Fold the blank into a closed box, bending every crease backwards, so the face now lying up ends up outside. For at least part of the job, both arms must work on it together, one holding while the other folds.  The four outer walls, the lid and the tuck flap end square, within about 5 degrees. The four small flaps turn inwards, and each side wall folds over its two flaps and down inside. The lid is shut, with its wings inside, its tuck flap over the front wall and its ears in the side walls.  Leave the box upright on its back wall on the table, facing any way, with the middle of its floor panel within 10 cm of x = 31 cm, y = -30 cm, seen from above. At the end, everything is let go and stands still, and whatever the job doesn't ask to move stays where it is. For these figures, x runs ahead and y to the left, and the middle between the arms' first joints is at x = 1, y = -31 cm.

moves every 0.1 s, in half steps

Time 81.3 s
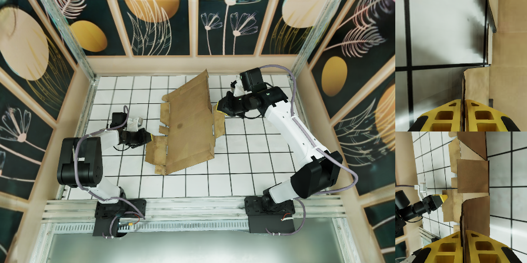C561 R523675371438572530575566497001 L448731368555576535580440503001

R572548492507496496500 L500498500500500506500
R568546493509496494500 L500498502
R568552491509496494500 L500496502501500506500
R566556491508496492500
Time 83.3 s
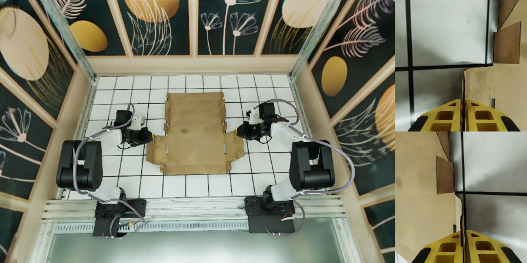C561 R549723370447580530583555500001 L449730368546582535586450503001

R526538495505500488500
R524534496503500489500
R524534496503500489500
R523538492501500489500
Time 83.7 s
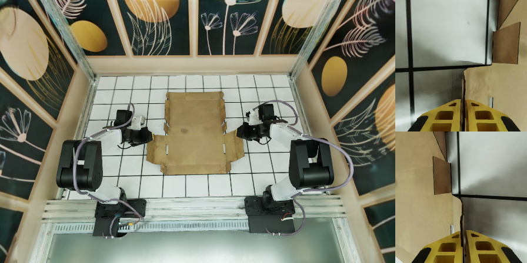C561 R549725371448580531584554501001 L449729368546582535587450503001

R524542490501502489500 L503500495
R522538488499502490500 L503500495498502500500
R519532487500502492500 L503500495
R517526487498502492500 L505502495
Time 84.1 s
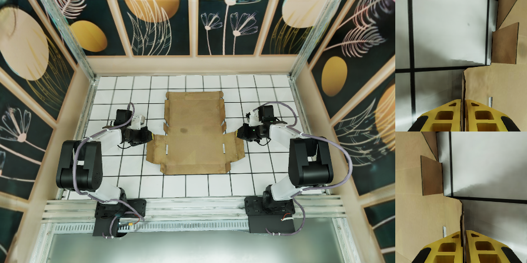C561 R550727371450580532585552501001 L448729369545582535587451503001

R517524487499502494500 L505502495
R515522488499502494500 L503502497
R515522488499502494500 L503502497
R511518487 L503502497
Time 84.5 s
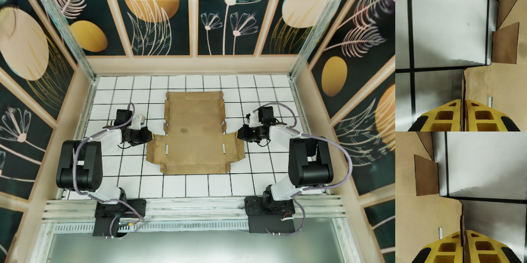C561 R551729371452581533586551502001 L449729368545582535587451503001

R509512487 L503502497
R506506490
R502502493
R501500496
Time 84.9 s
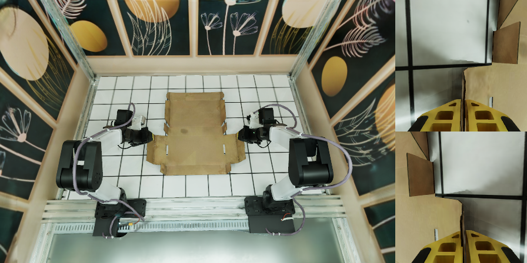C561 R552730370452582533587550501001 L449729368545582534587451503001

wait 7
R499500496498500500519 L500500500500500498519
R500500498498500500519 L500500500500500500519
R500500498498500500511 L496502501500498500511
L495502503
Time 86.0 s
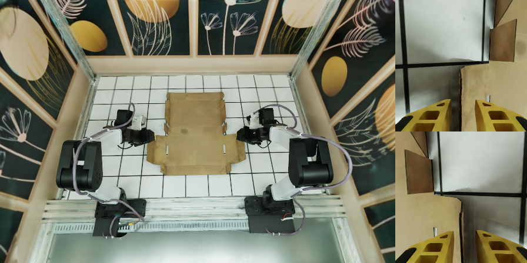C561 R552730369453582532587550501019 L450729367547582533586449503019

L495502503
L495502503
R509482496 L484486496
R518464489 L477470489
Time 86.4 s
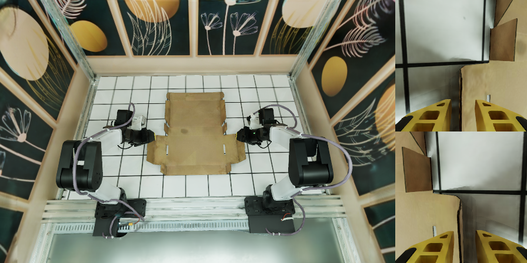C561 R553730368453583530587549500019 L449729367547582533586449503019

R525448485 L471454483
R526434487 L468440481
R524428490507496502500 L470434481
R522426490505496503500 L472434480
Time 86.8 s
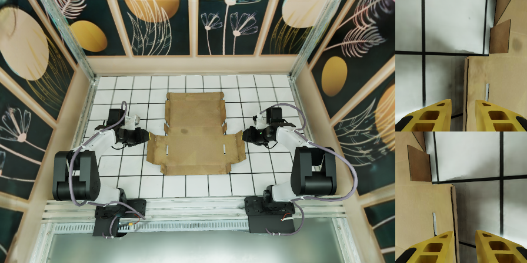C561 R558724365454583531587548498019 L444722364546582534586450505019

R498434500508496490509 L494442493506504515509
R472442511510496475509 L517452504506504531509
R458450521512498460513 L531458515509502545514
R460452529513506453509 L525460525509494551509
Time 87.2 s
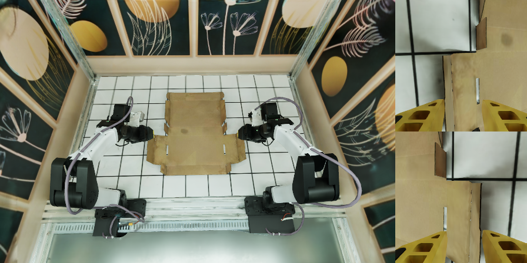C561 R552717365461587530592538507034 L450716364538586534592460497034

R489462528511514464505 L498470523509486541505
R498464532514520465509 L488472526510482539509
R502470531512520466509 L489480521508484539509
R491466531514516465505 L496478524508486539505
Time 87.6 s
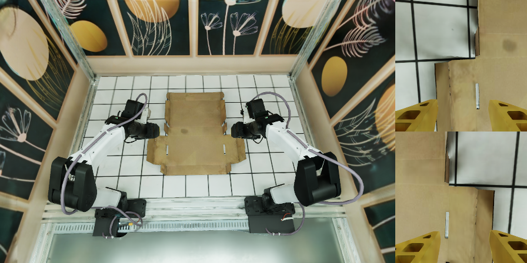C561 R548714367476591535597523508045 L453711366524589538597475497045

R495472530512514474500 L493484522506488531500
R503480526509516477509 L485490520506486530509
R506484523507516478509 L484492517505486528509
R498480523509514479505 L492488517506488525505
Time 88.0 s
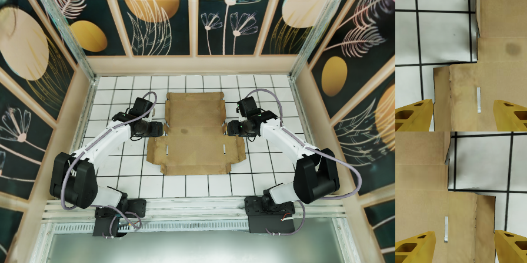C561 R546712368486592537599512507054 L455710367514591539599486498054

R494476526510512481500 L495484520506490525500
R494476526510512481500 L493484520506490525500
R494476526510512481500 L493484520506490525500
R497480521508512483500 L487488516505490521500
